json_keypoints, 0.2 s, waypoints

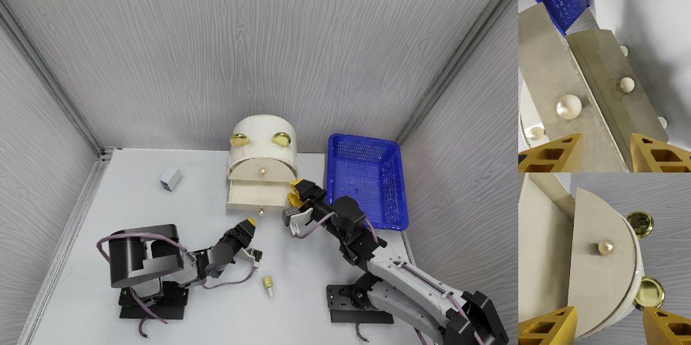R 255 -89 224, 70 69 -19, 28 -1 96, 43. L 202 35 94, 82 -53 -22, 4 44 -90, 31. Camera -103 18 930, 51 -1 -86, 2 -100 3
{"right": {"points": [171.5, -172.4, 247.7, 246.2, -89.2, 194.0, 263.7, -89.7, 254.7]}, "left": {"points": [103.5, 98.1, 120.8, 203.0, 46.2, 71.2, 201.1, 23.9, 116.9]}}

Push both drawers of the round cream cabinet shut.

{"right": {"points": [171.3, -172.3, 247.7, 246.0, -89.0, 193.6, 263.7, -89.6, 255.3]}, "left": {"points": [116.5, 104.0, 121.0, 222.4, 63.5, 74.5, 220.8, 39.7, 118.3]}}
